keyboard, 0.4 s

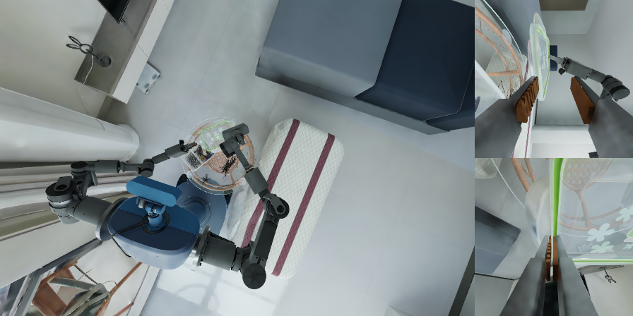R -26 988 208, -14 93 35, -93 1 -37, 1. L -254 978 115, 92 0 38, -1 -100 0, 34. Camera 1168, 0 100 3, 100 0 0

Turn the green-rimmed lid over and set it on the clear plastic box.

R> x1 L> d7 f21 w2 q1 j1 x10
